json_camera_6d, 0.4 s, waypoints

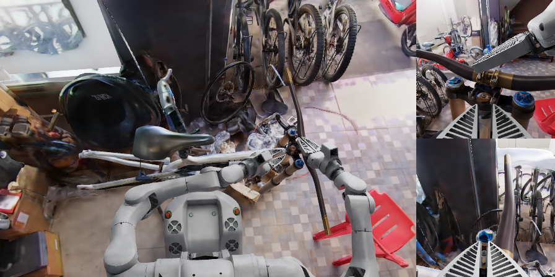R 424 8 1313, -33 -54 77, 94 -25 23, 7. L 331 70 1307, 79 -25 56, 46 84 -28, 17. Camera 2434, 1 -42 -91
{"right": {"position": [0.424, 0.008, 1.313], "rotation": [-0.065, -0.802, -0.594, 0.942, -0.246, 0.229], "gripper": 0.007}, "left": {"position": [0.331, 0.070, 1.307], "rotation": [0.397, -0.481, -0.782, 0.463, 0.840, -0.281], "gripper": 0.017}}

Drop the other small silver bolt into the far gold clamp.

{"right": {"position": [0.425, 0.010, 1.316], "rotation": [-0.069, -0.802, -0.594, 0.942, -0.248, 0.226], "gripper": 0.000}, "left": {"position": [0.331, 0.070, 1.306], "rotation": [0.396, -0.481, -0.782, 0.463, 0.840, -0.282], "gripper": 0.019}}
